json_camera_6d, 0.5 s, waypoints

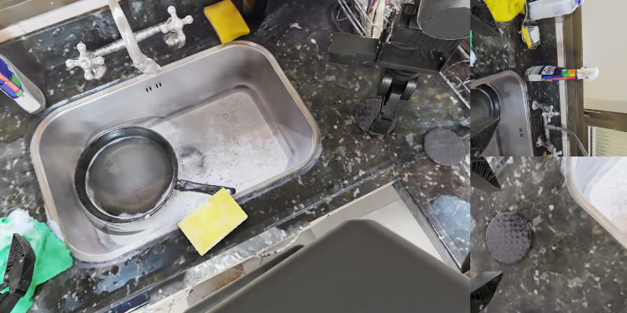R 301 -99 694, 12 37 92, 30 -90 33, 108. L -380 117 496, -19 -78 59, 98 -20 6, 108. Camera 821, 0 -34 -94
{"right": {"position": [0.301, -0.099, 0.694], "rotation": [-0.946, -0.239, 0.217, 0.301, -0.896, 0.326], "gripper": 0.108}, "left": {"position": [-0.380, 0.117, 0.496], "rotation": [-0.069, -0.591, -0.804, 0.979, -0.195, 0.060], "gripper": 0.108}}

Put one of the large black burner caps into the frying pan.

{"right": {"position": [0.310, -0.083, 0.735], "rotation": [-0.947, -0.239, 0.215, 0.301, -0.894, 0.331], "gripper": 0.108}, "left": {"position": [-0.380, 0.117, 0.496], "rotation": [-0.069, -0.591, -0.804, 0.979, -0.195, 0.060], "gripper": 0.108}}
